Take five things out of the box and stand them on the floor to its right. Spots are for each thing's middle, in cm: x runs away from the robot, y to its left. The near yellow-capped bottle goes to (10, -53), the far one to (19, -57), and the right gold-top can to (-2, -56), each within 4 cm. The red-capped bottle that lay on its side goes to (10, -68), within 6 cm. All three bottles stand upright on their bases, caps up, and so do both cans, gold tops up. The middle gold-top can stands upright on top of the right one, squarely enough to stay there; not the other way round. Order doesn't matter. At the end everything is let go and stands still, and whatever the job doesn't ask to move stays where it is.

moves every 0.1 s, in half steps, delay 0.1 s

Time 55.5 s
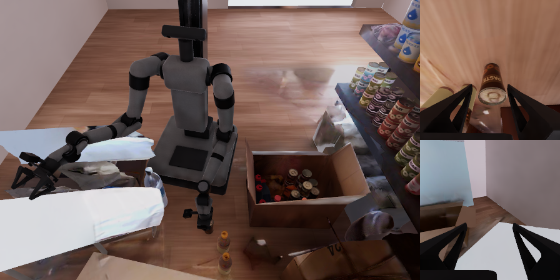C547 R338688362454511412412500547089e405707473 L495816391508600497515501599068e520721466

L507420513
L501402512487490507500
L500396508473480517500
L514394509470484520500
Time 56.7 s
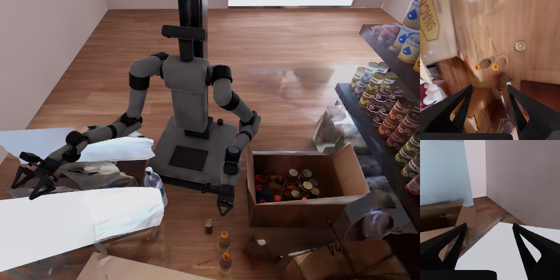C547 R338688362454511412412500547089e405707473 L515750377487591461515541590068e552715483

L608424480492516492500e559454498
L619442506493510487500
L620460529495508487500
L623486550499500486500
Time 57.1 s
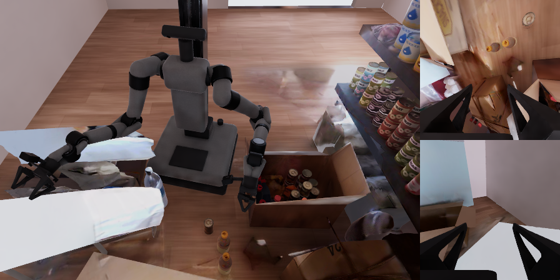C547 R338688362454511412412500547089e405707473 L541730374489588453529548583068e562707486

L626500560500494484500
L618524572506492484500e504494569
L620536578511488485500e499496566
L614556580514484488500
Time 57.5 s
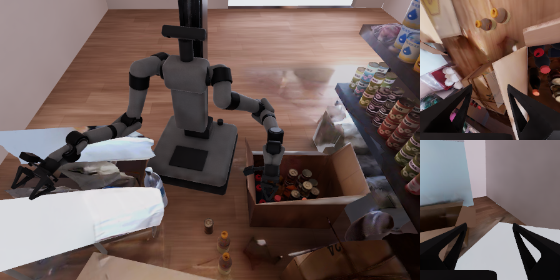C547 R338688362454511412412500547089e405707473 L566730386502588453531544584068e563706497

L607566577514484490500
L603588576519482491500
L599596571522482490500
L590602567523482492500e481518509
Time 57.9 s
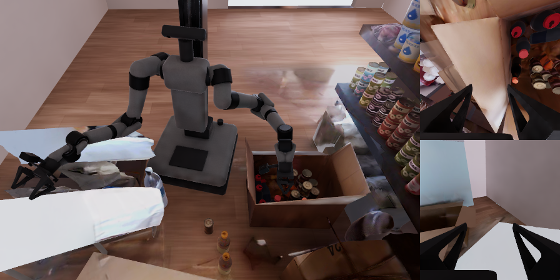C547 R338688362454511412412500547089e405707473 L584741397512591462524535591068e561706504

L580608569523484492500e480522501
L572610569521484495500
L570604569521484495500
L565606573523486494500
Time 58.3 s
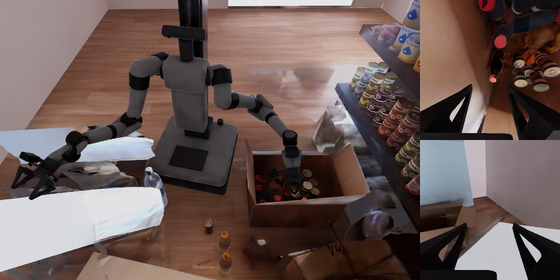C547 R338688362454511412412500547089e405707473 L603764412521595479513518597068e559708506

L562604578523488492500e491514490
L554590571519490493500e487516489
L541578560516490496500
L529558542511494495500
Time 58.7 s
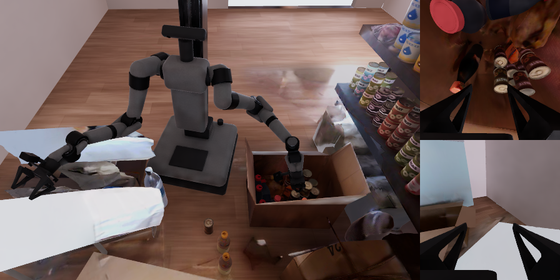C547 R338688362454511412412500547089e405707473 L613780425527596493507505600068e558709505

L525548537509496496500
L517524521505498497500
L508510508e494508493
Le492508494
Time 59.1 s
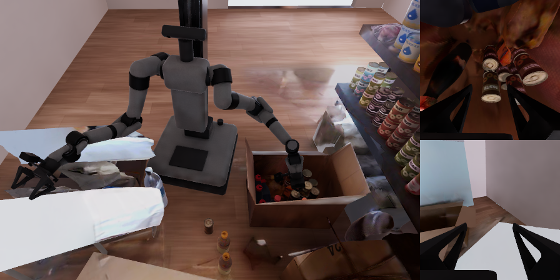C547 R338688362454511412412500547089e405707473 L617788431529596498505500600068e558710504

hold
L501504506
L503504505
L503504505
L503504505
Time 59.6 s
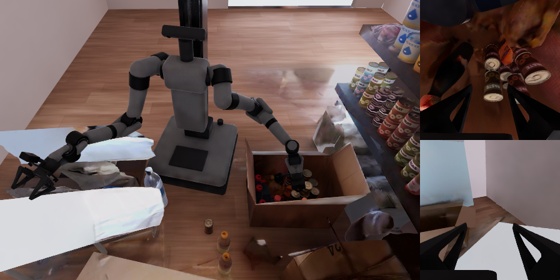C547 R338688362454511412412500547089e405707473 L617788431529596498505500600068e558710503

hold
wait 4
L505526503
L512552505
L510576506
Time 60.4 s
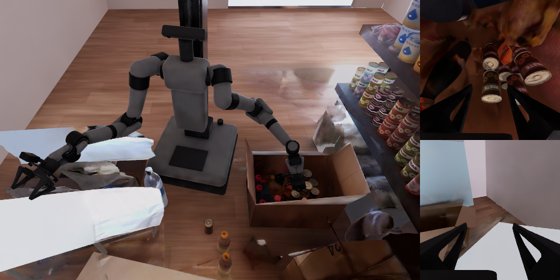C547 R338688362454511412412500547089e405707473 L618791432529596499504500600068e558710501

L514576497498502500500
L513560487
L510546483
L508532484
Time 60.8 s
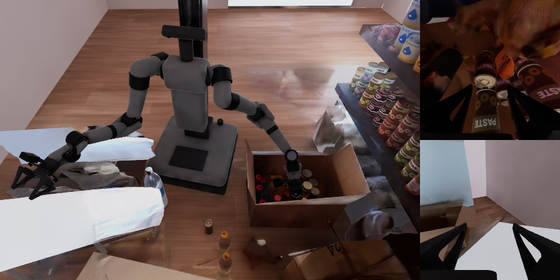C547 R338688362454511412412500547089e405707473 L619807434528596500505498600068e559710492

L505528486
L506522490
L506516490
L508510490
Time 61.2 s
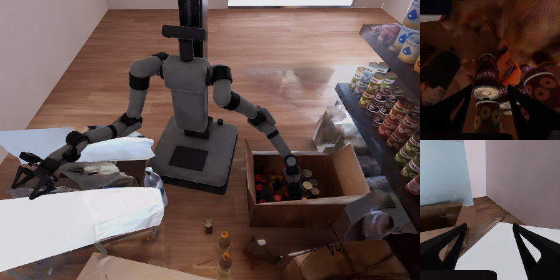C547 R338688362454511412412500547089e405707473 L620813433528596500505499600068e559709483

L506510490
L504510491
L504508491
L504502491498502499460
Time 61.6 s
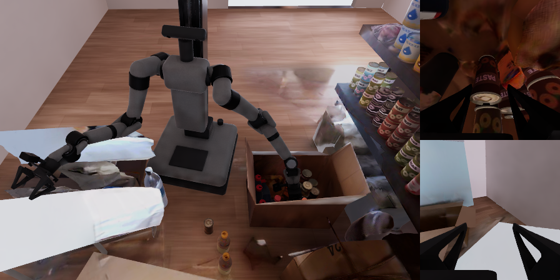C547 R338688362454511412412500547089e405707473 L620815433528596500505499600068e559708477

L504500491498502499460
L502498493498500499460
L501498496498500499460e502504510
L501498494498500499460
